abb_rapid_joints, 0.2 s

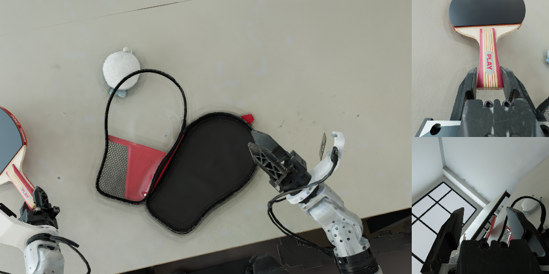R joints -5 -25 -1 -16 86 21 19, 321 -97 212, 75 57 34, 57 -29 -77, 61. L joints -16 24 31 8 -49 43 10, 361 328 47, 86 19 -47, 43 -76 48, 34. Camera 79 44 949, 34 -8 -94, -23 -97 0
T_ROB_R: MoveAbsJ [-5.5,-24.6,-1.3,-16.4,86.4,21.4,19.0], vmax, fine, tool0;
T_ROB_R: g_MoveTo 61.4;
T_ROB_L: MoveAbsJ [-16.0,24.1,31.4,7.5,-49.1,43.3,10.3], vmax, fine, tool0;
T_ROB_L: g_MoveTo 34.3;

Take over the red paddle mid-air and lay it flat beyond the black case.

T_ROB_R: g_MoveTo 61.7;
T_ROB_L: MoveAbsJ [-14.5,25.8,25.0,7.3,-41.6,41.3,11.7], vmax, fine, tool0;
T_ROB_L: g_MoveTo 0.0;
